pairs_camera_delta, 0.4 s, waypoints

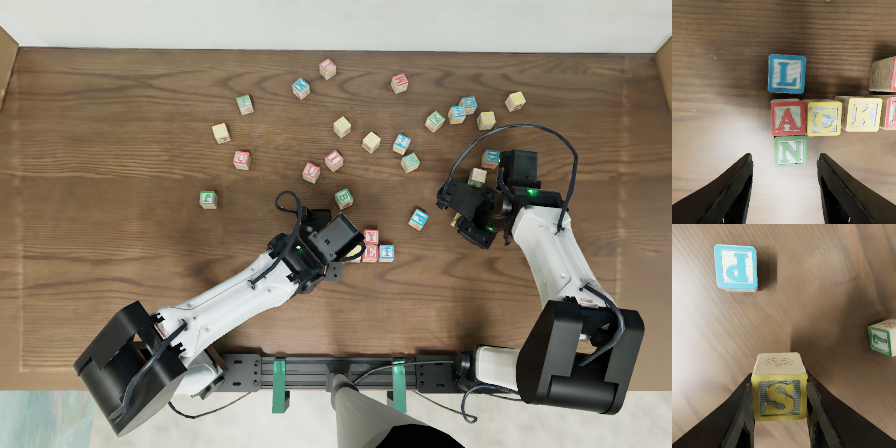R 260 -7 877, -17 7 98, 53 -84 15, 29. L -35 71 852, 6 3 100, 100 0 -6, 43. Camera 909, 1 -30 -95

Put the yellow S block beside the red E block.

R: position x=-105 y=+47 z=-34 rotation rx=-2.6 ry=+4.2 rz=+31.7 grip=-11 | L: position x=-50 y=-71 z=-12 rotation rx=+1.1 ry=+1.3 rz=+22.7 grip=+1
